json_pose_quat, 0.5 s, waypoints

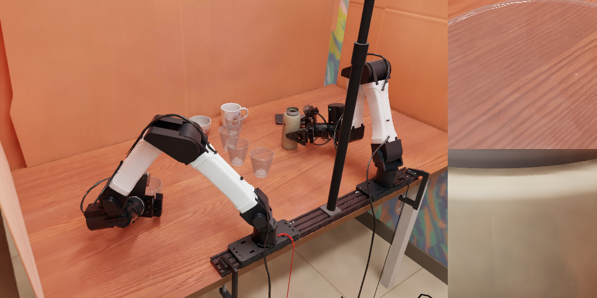R 381 -172 74, 75 65 -15, 65 -76 -1, 91. L 330 456 43, 71 -60 -38, -65 -76 -1, 91. Camera -588 741 782, 73 -45 -52, -53 -85 0
{"right": {"position": [0.381, -0.172, 0.074], "rotation": [0.229, -0.713, -0.262, -0.609], "gripper": 0.091}, "left": {"position": [0.330, 0.456, 0.043], "rotation": [0.189, 0.777, -0.290, 0.526], "gripper": 0.091}}

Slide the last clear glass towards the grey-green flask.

{"right": {"position": [0.381, -0.172, 0.071], "rotation": [0.232, -0.715, -0.261, -0.605]}, "left": {"position": [0.331, 0.445, 0.038], "rotation": [0.204, 0.773, -0.285, 0.530]}}
